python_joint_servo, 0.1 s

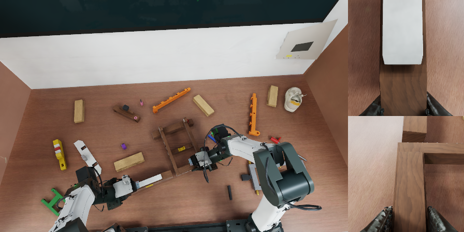R joints 14 109 51 -31 -53 -96, 252 -49 46, -17 77 -61, 95 30 11, 28. L joints 26 80 27 -43 29 100, 169 235 35, 15 -48 -86, -96 -29 0, 29. Camera 57 43 865, 48 -3 -88, -7 -100 -1
right.servo_j([0.241, 1.907, 0.895, -0.536, -0.925, -1.676])
right.gripper.move(0.028)
left.servo_j([0.448, 1.394, 0.467, -0.745, 0.512, 1.740])
left.gripper.move(0.029)

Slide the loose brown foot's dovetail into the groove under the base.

right.servo_j([0.243, 1.914, 0.985, -0.682, -0.918, -1.675])
right.gripper.move(0.000)
left.gripper.move(0.000)
